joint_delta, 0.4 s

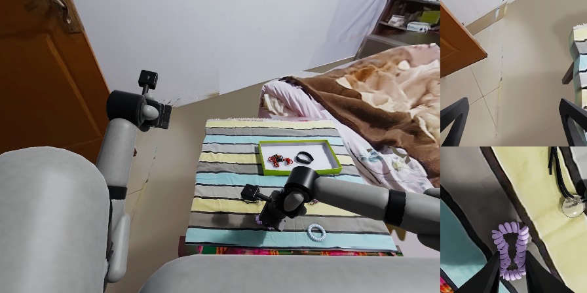R joints -25 42 -64 -109 30 63 -3, 364 -91 16, 8 15 -99, 86 -50 0, 23. L joints -3 19 4 -127 9 75 0, 596 274 244, 75 12 -65, -2 -98 -21, 89. Torso joints 445. Base. Camera 66 59 659, 69 0 -72, 1 -100 1

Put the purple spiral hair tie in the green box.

R502498501504497494497477 B500500500
